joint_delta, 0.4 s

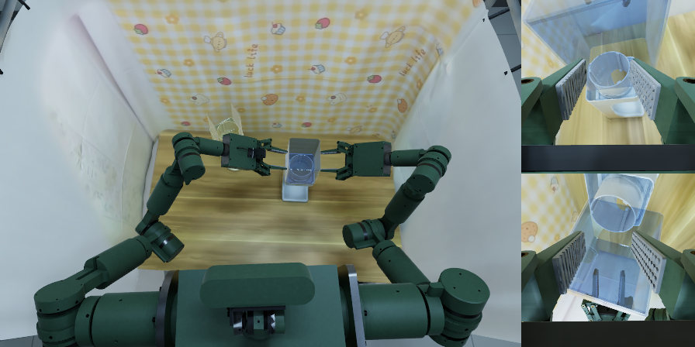R joints 142 -104 91 111 37 -131 -50, 432 -213 321, 28 64 -71, -95 8 -30, 47. L joints -122 -112 130 -99 -33 90 40, 443 -82 317, 10 -77 -63, -97 7 -24, 45. Camera 30 -4 1302, 35 -1 -94, -3 -100 0

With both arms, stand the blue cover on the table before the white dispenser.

R484483492544502478521501 L530505519447511517477501
